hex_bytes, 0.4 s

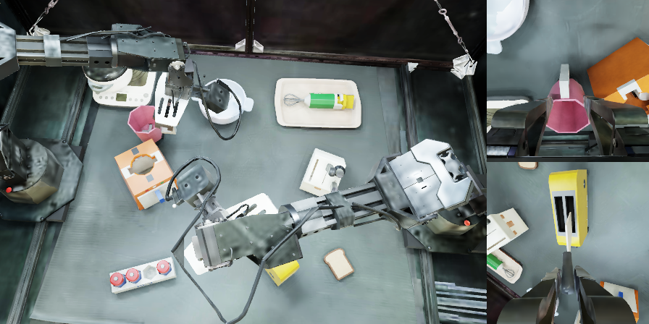R 14 658 167, 17 93 32, -80 32 -50, 11. L -156 745 453, -19 98 3, -12 1 -99, 34. Camera 877, 2 91 41, 100 -2 0

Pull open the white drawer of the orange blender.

7EC6577C89146B4B73FFF7FBA2B7EB87A800B0B706
